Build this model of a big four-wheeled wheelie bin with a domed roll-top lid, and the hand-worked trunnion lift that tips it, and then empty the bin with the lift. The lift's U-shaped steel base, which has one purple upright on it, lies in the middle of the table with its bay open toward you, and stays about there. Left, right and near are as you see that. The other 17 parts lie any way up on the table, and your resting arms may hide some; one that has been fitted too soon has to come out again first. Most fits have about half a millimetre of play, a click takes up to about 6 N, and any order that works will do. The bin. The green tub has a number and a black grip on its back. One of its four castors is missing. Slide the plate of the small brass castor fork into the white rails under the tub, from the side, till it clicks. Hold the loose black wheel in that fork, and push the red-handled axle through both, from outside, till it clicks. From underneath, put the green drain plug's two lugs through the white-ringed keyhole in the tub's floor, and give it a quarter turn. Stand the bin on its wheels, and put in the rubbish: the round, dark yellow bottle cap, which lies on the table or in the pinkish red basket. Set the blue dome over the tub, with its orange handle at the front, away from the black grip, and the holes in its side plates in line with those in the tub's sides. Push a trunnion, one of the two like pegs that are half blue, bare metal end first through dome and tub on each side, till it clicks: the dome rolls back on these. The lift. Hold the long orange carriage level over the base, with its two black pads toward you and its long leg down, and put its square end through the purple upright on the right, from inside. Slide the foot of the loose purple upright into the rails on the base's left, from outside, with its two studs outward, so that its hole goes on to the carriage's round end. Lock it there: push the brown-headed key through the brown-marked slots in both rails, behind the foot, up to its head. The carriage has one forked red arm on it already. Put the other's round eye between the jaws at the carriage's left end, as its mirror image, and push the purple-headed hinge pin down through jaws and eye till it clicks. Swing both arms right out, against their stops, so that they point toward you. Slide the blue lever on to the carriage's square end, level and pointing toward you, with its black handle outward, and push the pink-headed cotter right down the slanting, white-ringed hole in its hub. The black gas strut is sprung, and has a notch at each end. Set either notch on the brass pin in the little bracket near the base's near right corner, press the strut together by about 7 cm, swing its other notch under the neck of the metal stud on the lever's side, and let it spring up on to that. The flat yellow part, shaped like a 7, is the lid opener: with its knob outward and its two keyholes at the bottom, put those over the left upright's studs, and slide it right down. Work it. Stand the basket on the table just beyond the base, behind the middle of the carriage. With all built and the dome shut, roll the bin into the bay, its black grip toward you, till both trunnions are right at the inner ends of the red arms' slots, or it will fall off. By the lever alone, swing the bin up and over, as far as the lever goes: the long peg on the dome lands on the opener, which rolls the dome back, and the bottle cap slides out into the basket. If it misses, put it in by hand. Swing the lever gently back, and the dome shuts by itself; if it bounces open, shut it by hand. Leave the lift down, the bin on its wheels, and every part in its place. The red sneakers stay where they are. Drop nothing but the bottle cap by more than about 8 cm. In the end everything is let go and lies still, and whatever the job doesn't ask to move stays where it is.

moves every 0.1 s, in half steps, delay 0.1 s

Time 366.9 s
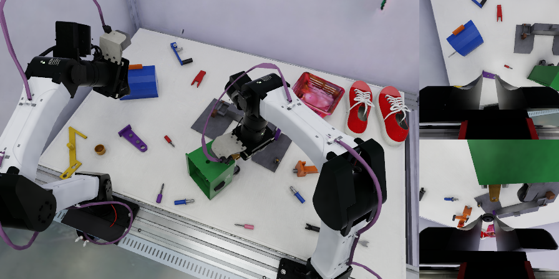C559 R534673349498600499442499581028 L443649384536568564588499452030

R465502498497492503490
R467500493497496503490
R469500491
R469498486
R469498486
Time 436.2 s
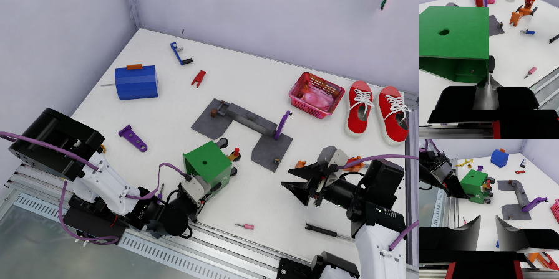C559 R549661321420517557558499581038 L503691324573526563565499424003

hold
hold
L502480499
L502462499
L519442506507502508498
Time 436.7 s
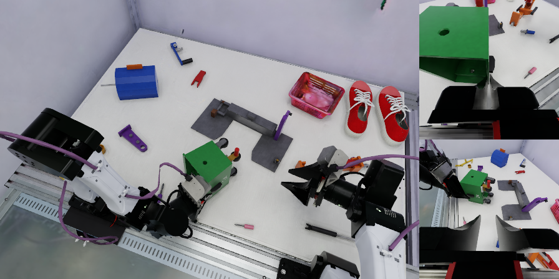C559 R549661321420517557558499581038 L503691323573527562565501424003

L539422513512502515498
L564398527517502521498
L576380535521504526498
L567364547523508532498
L554358557524510536498
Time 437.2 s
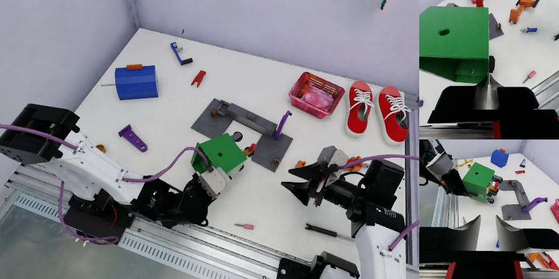C559 R549661321420517557558499581038 L511680327568540561560518422003

L532350567523514538498
L518340575523514538498
L510370554519512523498
L497364555518514519498
L485360557518516519498
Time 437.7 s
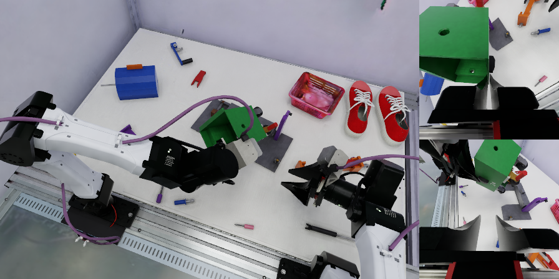C559 R549661321420517557558499581038 L513663339558555560546539420003

L489374551516520524498
L498384546517518521498
L508422527515522522498
L514460514511524530498
L523486509508524533498
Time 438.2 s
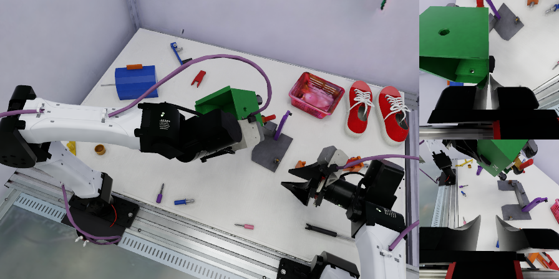C559 R549661321420517557558499581038 L507653344548569554522550416003

L525494510506522534498
L523488510507522529498
L524480512505522526498
L523478515504522522498
L521480516503522525498
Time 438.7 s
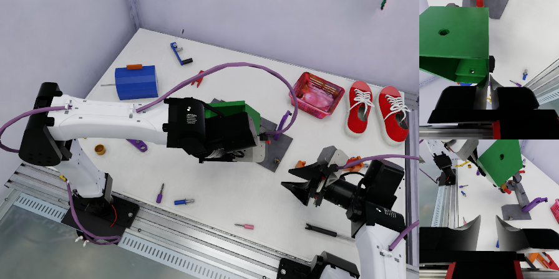C559 R549661321420517557558499581038 L505659342529585544493548412003

L518486514502522527498
L513490512501524530498
L511492511497524531498
L505492509495524532498
L501492508493522533498
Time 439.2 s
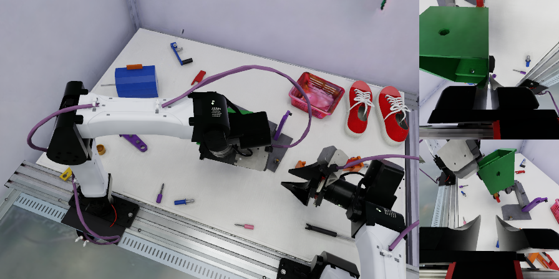C559 R549661321420517557558499581038 L503661342510593534471536411003

L497492508491524533498
L492492507491522531498
L489492506489522532498
L491492505489518528498
L489492504491518527498
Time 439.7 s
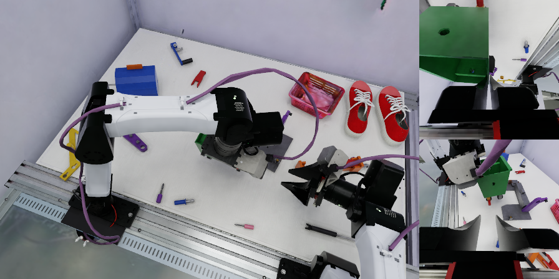C559 R549661321420517557558499581038 L501663341492597524455518413003

L491496504493514522498
L491498504494514519498
L494502507498510511498
L497506508500506506498
L502508510
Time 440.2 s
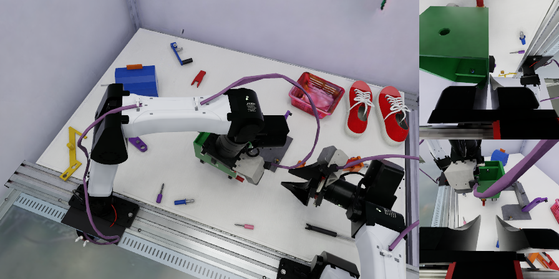C559 R549661321420517557558499581038 L500664340483597519448508415003

L502508510
L501510508
L501514508
L499512509
L501510508
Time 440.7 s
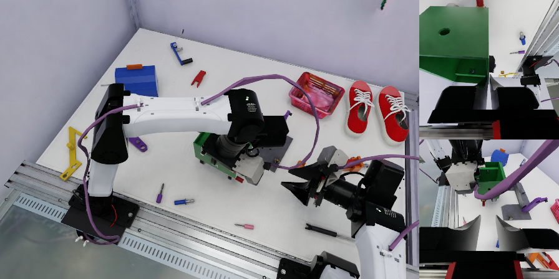C559 R549661321420517557558499581038 L500666341482597519448507415003

L502506510
L502504510
L501504508
L499504509
L499504509
L499502509
L499502509
L501502508
L501506508
L501508508
L501514508
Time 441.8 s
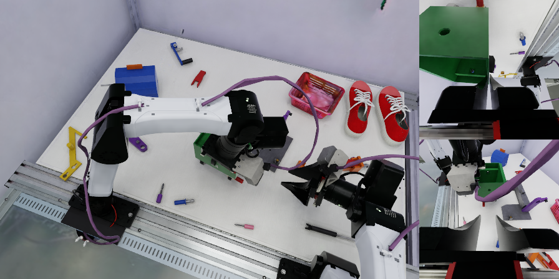C559 R549661321420517557558499581038 L500666341482597519448508415003

L499520509
L501516508
L502516510
L504514509
L504518509
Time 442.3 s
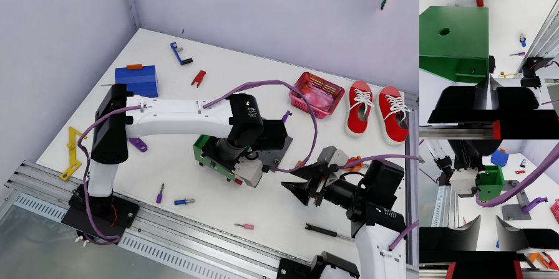C559 R549661321420517557558499581038 L500669341482596519448507415003

L501520508
L502520510
L502518510
L504514509
L504510509504504499498
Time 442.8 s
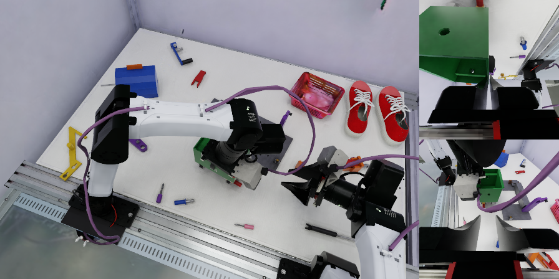C559 R549661321420517557558499581038 L500672340481596519448507415003

L504510509
L501510508
L499510509
L499508509
L499510509
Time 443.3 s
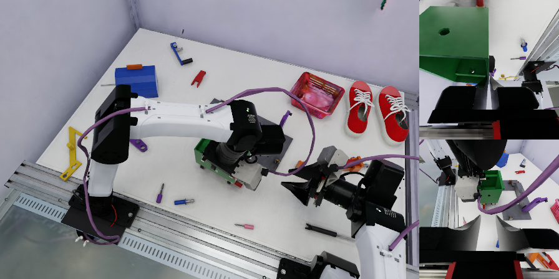C559 R549661321420517557558499581038 L500673341482597519448507415003

L498510507
L498512507
L498510505
L495510504
L495510504
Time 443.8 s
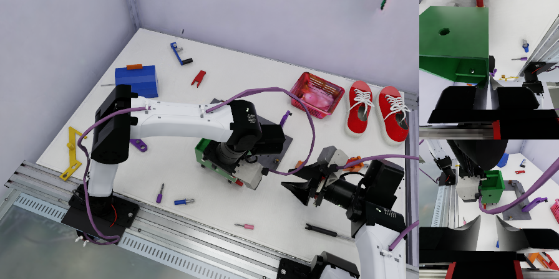C559 R549661321420517557558499581038 L500674341483596520448508415003

L495510504
L495510504
L495510504
L495510504
L495510504
L500500500500500500498
hold
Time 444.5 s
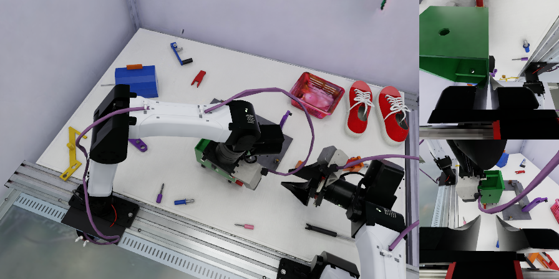C559 R549661321420517557558499581038 L500674341484597520447509415003

hold
hold
L500500500500500500514
L500500500500500500514
L500500500500500500513
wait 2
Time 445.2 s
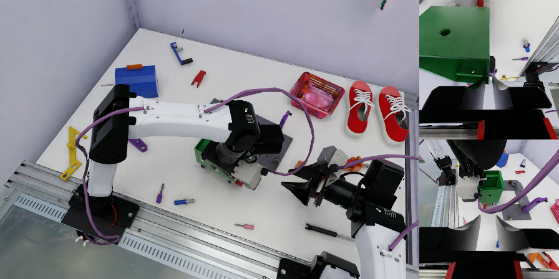C559 R549661321420517557558499581038 L500674342484597520447509416016

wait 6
L502482495
L505464492
L501440497498496501540
L500420506496494500540
L475444531491486504534
L453474550488482507507
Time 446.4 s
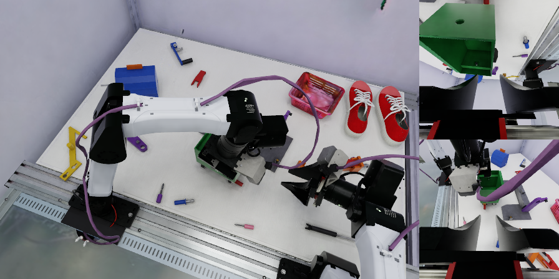C559 R549661321420517557558499581038 L502664343488597521449512415057

L434502563482480509500
L432508562482482503500
L433504553481484496500
L437498549483486489500
L441498548485486484500
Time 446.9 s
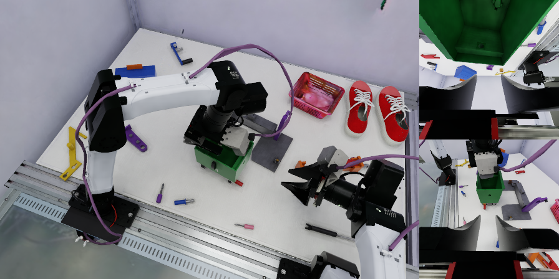C559 R549661321420517557558499581038 L487666358479597510464502407061

L441504546485486484500
L440508544485486484500
L465504526490492485500
L464506522492492484500
L457508521491492482500
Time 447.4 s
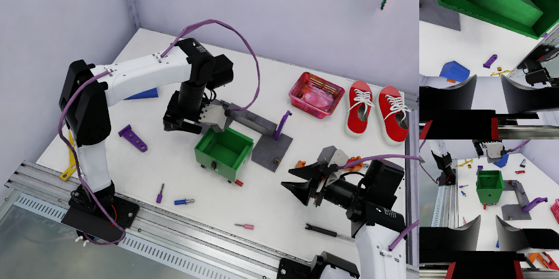C559 R549661321420517557558499581038 L474667367482598502477498403061

L440510527488488481500
L455504523492490484500
L458506520495490481500
L456510513495492481500
L438516513492488479500
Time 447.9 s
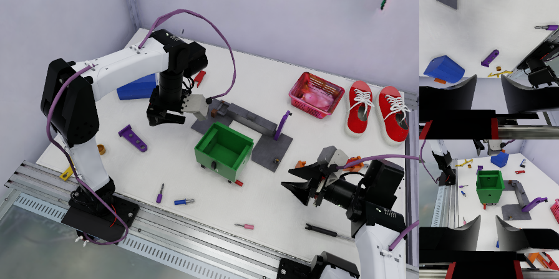C559 R549661321420517557558499581038 L462670372487599496486494401061

L454506515497490480500
L457508512499490479500
L455514506498490477500
L439518504497486475500
L455510506499488479500
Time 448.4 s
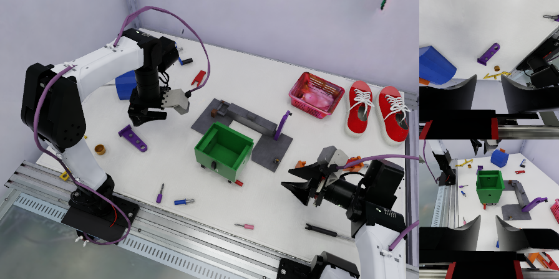C559 R549661321420517557558499581038 L447672374495600491499491400061

L458512503502490478500
L459516499504490477500
L441522492503484473500
L430520490507480474500
L436522490509482473500
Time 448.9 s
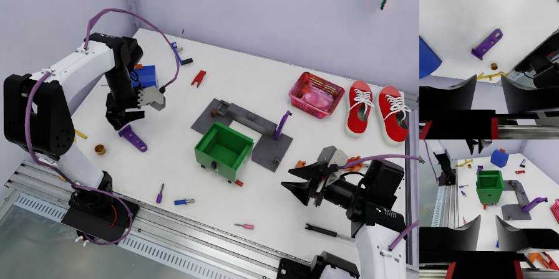C559 R549661321420517557558499581038 L432675373504600492514491401061

L440526484511484472500
L444528481513484473500
L445528480518482474500
L465522486517488477500
L473520491518492480500
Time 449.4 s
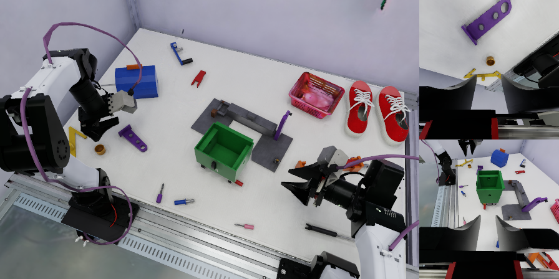C559 R549661321420517557558499581038 L416681365515599498531493405061

L483518494519494482500
L487518494517494483500
L492520497516496485500
L500520506514498486500
L507524506512500487500
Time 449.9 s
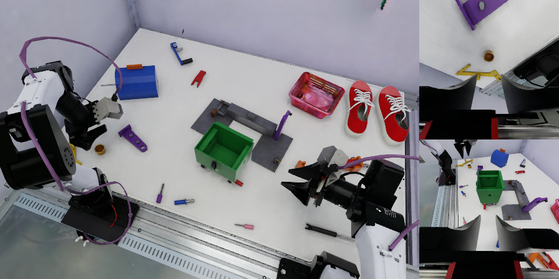C559 R549661321420517557558499581038 L411685362520598505538497407061

L508516510511500489500
L511514513512502491500
L515512516510502492500
L517516517510502492500
L516512515507502491500
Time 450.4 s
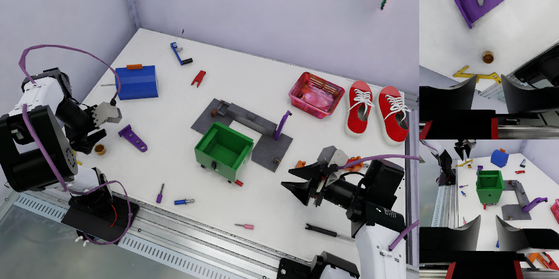C559 R549661321420517557558499581038 L410688361521598507538498408061

L518512514507502491500
L516510515507502491500
L518510513505502492500
L517506511505502492500
L517504511505502492500
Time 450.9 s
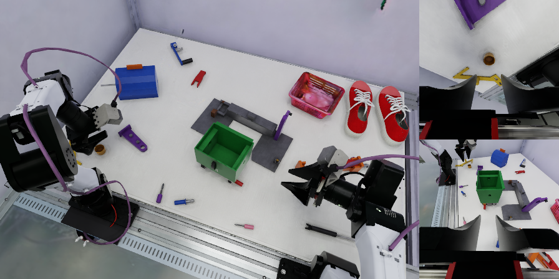C559 R549661321420517557558499581038 L410690362520598508538500408061

L517502511505502490500
L517502511503502490500
L517502511503502490500
L517502511503502490500
L517502511503502490500
L517502511503502490500
L517502511503502490500
L514502510503502492500
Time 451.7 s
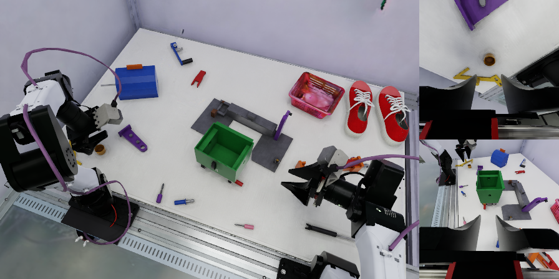C559 R549661321420517557558499581038 L411690362522597509538499408061

L512500508504500494500
L507500506
L503500503
hold
hold
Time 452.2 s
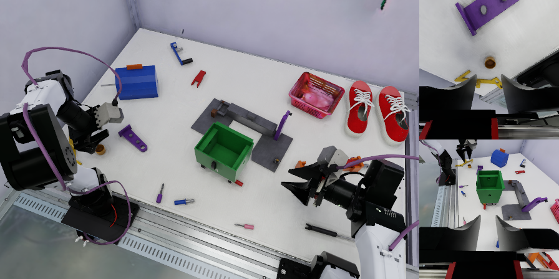C559 R549661321420517557558499581038 L412690363524597510538500407061

hold
L504502499
L507506497498498501500
L511514496
L515520494497494503500
L511526496499494503500
L506530500499494503500
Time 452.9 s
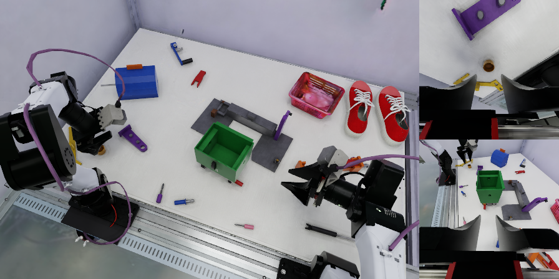C559 R549661321420517557558499581038 L414692363525596509537499407061

L500520504501494504500
L498520507501494504500
L500522504501496504500
L499522503
L500522500
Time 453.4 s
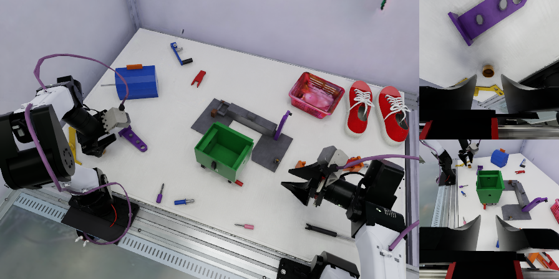C559 R549661321420517557558499581038 L416697363525596510538500407061

L499518503
L498516501
L498516501
L498516501
L497514499
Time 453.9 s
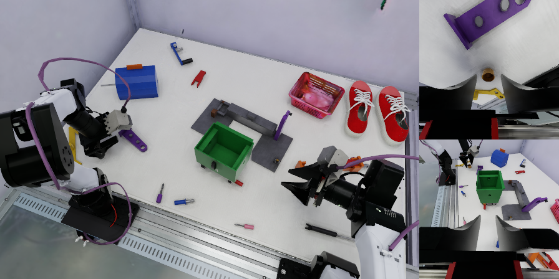C559 R549661321420517557558499581038 L416699364524596510538500407061

L497512499
L496508500
L495506498
L497506497
L496506495
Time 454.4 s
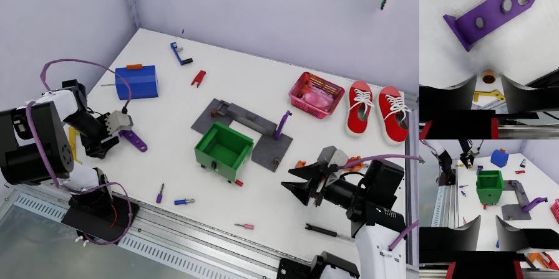C559 R549661321420517557558499581038 L416700364524596511538501407061

L496506495
L496504495496496501500
L496504495497496503500
L496504495496496501500
L496504495
L496504495
L496504495
L496504495
L496504495
L497502497
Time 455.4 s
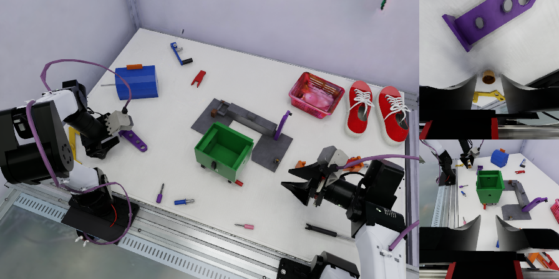C559 R549661321420517557558499581038 L416700364524596510539500408061

L497502497
hold
L495500498
L497500499
L497500499
L497500499499500503460
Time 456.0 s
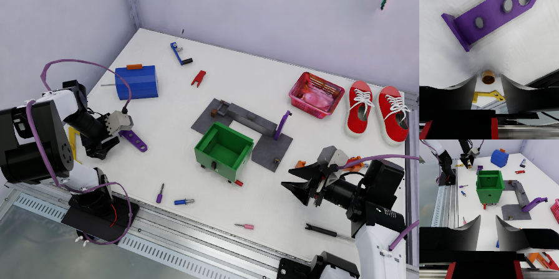C559 R549661321420517557558499581038 L416701364525596510539500408061

L495500498499500503460
L495500498499500503460
L495500498499500503471
L497500499499502503472
L497500499499502503472
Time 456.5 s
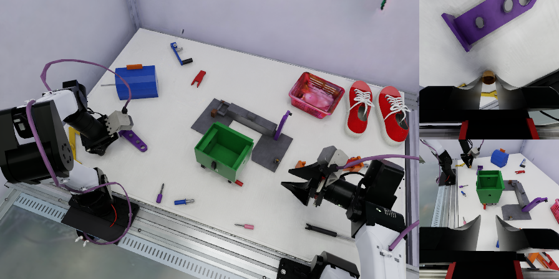C559 R549661321420517557558499581038 L416701364524596510540500408030

hold
L496500500
L496500500
L496500500
L495500498
L497500499
L497500499
hold
L495500498
L496500500
L496500500
L497500499
L497482499
L497464499
L516440513496494506490
L535418536494488507490
L568404555495480510490
L589404554493470511490
